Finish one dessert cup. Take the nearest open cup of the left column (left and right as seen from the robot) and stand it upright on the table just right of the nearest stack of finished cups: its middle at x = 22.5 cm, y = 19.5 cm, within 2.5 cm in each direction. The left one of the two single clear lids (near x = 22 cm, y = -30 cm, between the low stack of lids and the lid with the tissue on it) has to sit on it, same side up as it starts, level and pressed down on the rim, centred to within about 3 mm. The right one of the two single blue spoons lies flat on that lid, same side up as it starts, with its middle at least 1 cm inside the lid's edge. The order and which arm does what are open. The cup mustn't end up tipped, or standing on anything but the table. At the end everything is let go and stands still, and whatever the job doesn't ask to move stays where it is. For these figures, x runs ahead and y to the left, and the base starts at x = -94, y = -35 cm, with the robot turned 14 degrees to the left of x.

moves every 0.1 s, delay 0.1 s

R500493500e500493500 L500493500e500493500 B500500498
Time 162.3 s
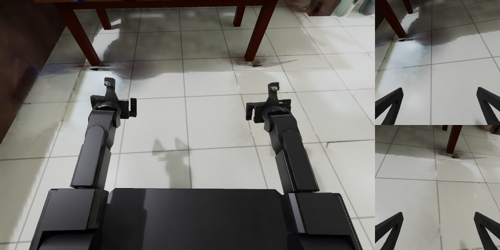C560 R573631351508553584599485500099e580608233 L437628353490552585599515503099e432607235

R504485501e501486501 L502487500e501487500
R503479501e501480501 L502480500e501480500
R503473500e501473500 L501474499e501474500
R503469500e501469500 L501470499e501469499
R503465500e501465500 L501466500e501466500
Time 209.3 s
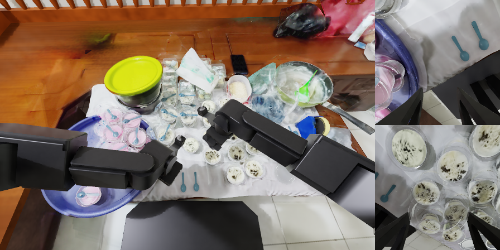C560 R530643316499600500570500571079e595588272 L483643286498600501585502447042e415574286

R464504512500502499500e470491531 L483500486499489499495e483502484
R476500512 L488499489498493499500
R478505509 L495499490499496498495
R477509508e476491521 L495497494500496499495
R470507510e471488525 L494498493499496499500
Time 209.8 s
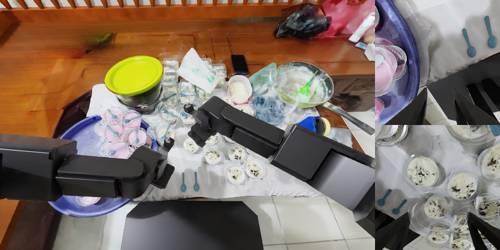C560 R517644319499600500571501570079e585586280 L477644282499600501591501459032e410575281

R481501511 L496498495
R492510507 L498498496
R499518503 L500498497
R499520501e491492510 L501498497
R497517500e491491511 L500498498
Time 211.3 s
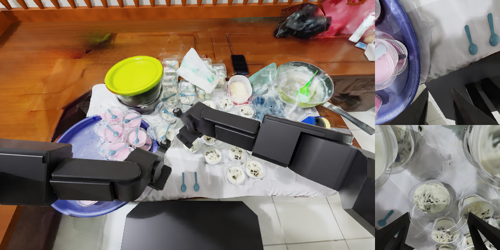C560 R508654322500600500571500571079e575582289 L476644281500600500592500461030e408575279

R501502502
R501502502
R501501502
R501499502
hold
hold
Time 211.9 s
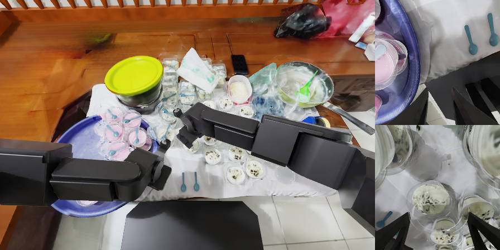C560 R508655323501600500571500570079e574581290 L476644281500600500592500461030e408575279

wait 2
R497503499
R496506498
R496506497
R498507495
R499508494
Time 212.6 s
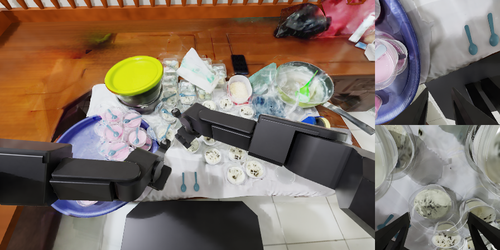C560 R507656323500600501571499570079e572581290 L476644281500600500592500461030e408575279

R499507494e497498502
R499508492e498498502
R501506494
R500503499
R499502499
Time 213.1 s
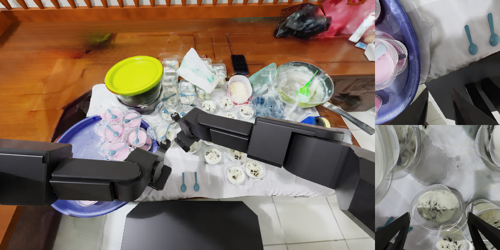C560 R506659321500600500571500570079e571581290 L476644281500600500592500461030e408575279

hold
hold
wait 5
R501502499
R502504499
R501505498
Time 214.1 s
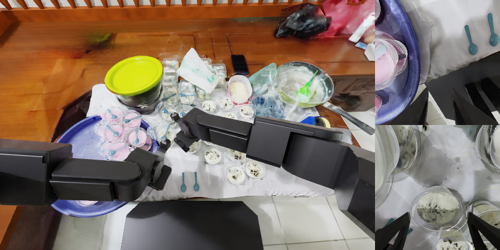C560 R506660321500600500571500570079e571582290 L476644281500600500592500461030e408575279

R500506497
R499504496
R499503495
R500503495
R500503495
R500503495
R500503495
R500503496
R500502496
R502498501
R503494505
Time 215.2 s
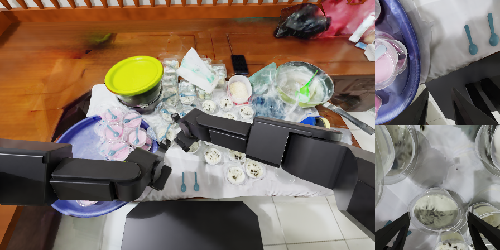C560 R506661321500600501571499570079e570582290 L476644281500600500592500461030e408575279

R504486508
R505479510
R504474508
R503470508
R505481508
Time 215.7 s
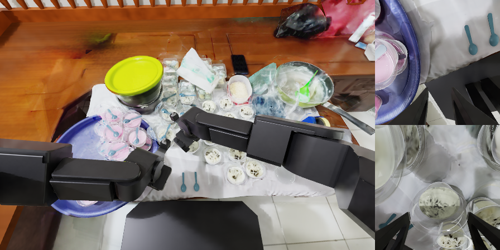C560 R506657320502600498571500571079e571581291 L476644281500600500592500461030e408575279

R503492508e505489508
R503498507e502490508
R507499510
R506500509
R506498508
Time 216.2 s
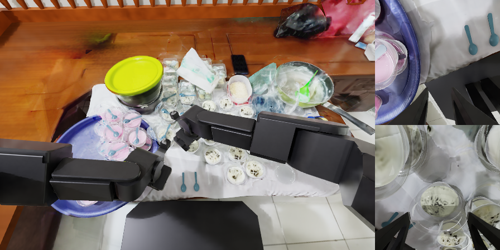C560 R506656321500600499571501571079e572579292 L476644281500600500592500461030e408575279

R504496507
R504495506
R504495506
R504495506
R503495506
R502495506
R502496505
R502498502
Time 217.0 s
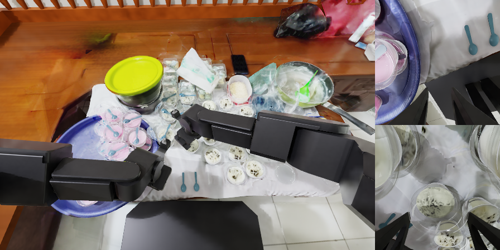C560 R506656322500600500571500570079e572578293 L476644281500600500592500461030e408575279

R502499501
R502499501
R502499501
R501499501
hold
hold
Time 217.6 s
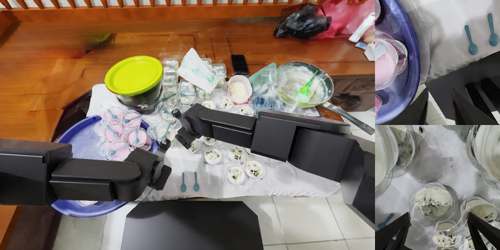C560 R507656322500600500571500570079e573578293 L476644281500600500592500461030e408575279

hold
R499502499
R499505497
R499506496
R499508494
R498509494
R497510493
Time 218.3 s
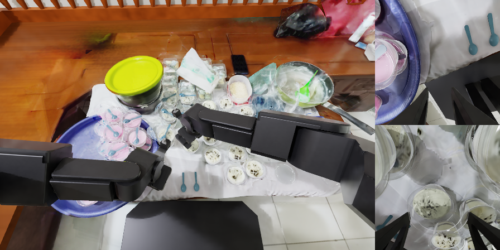C560 R507657323500600501571499570079e573578293 L476644281500600500592500461030e408575279

R497511490
R496509490
R495506490
R494504492
R494504492
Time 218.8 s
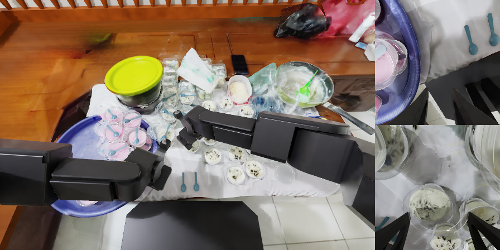C560 R508658323501600501572499570079e572579292 L476644281500600500592500461030e408575279

R494504492
R494504492
R494503494
R496501497
hold
hold
